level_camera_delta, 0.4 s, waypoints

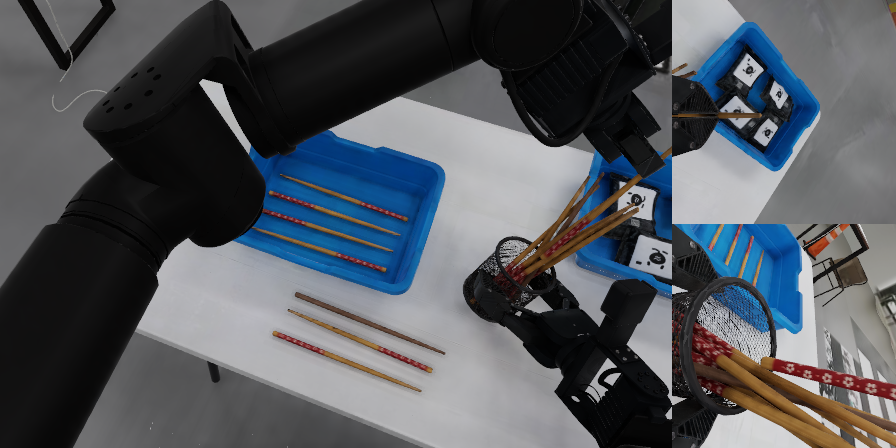R 240 741 309, -35 41 84, 91 36 20, 86. L 346 516 348, 67 74 7, 26 -14 -95, 4. Camera 835, 0 89 46, 100 0 0

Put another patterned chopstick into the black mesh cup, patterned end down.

R500500500500500500459 L496510502501499501496
